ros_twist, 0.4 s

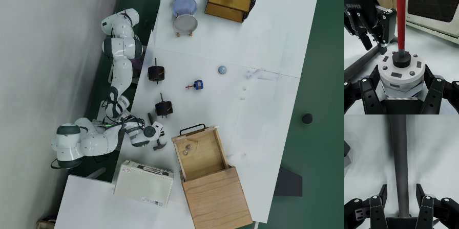R 408 -306 20, 8 -13 -99, 87 50 0, 49. L 296 -314 27, 80 -55 -26, -57 -82 0, 76. Camera 503 -193 1554, -1 5 -100, 97 25 0

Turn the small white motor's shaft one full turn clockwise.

right_twist: {linear: {x: -0.117, y: -0.011, z: 0.197}, angular: {x: 0.01, y: 0.09, z: 0.63}}
right_gripper: {position: 0.048}
left_twist: {linear: {x: 0.000, y: 0.000, z: 0.000}, angular: {x: 0.00, y: 0.00, z: 0.00}}
left_gripper: {position: 0.036}
